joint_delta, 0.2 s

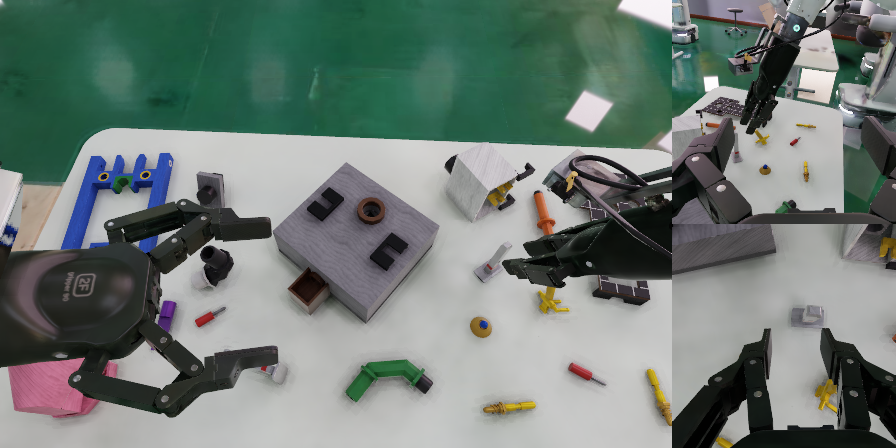R joints 95 -39 -52 81 -101 -76 73, 477 -239 125, 32 31 -90, 63 -78 -5, 40. L joints -62 35 16 -74 42 85 -11, 342 49 375, 15 -98 -14, -98 -17 11, 95. Camera 238 -3 651, 49 4 -87, 2 -100 -3

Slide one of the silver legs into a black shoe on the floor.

R507481487496470495524501
